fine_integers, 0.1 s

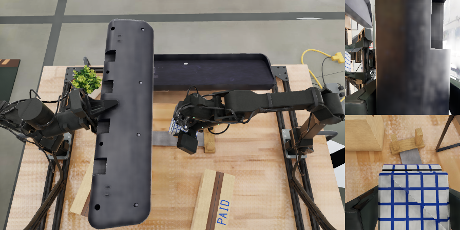R 7 -5 216, 10 59 -80, 97 -25 -6, 54. L -4 164 385, 27 -96 6, -2 5 100, 54. Camera -305 13 1015, 41 0 -91, 0 -100 0
725,-538,21557,-20939,-15891,-6382,5399,-420,16363,38495,15051,2017,2171,5393

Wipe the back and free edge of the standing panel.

-3765,-193,17213,-21206,-16335,-6611,3986,-420,16363,38496,15058,2001,2150,3994
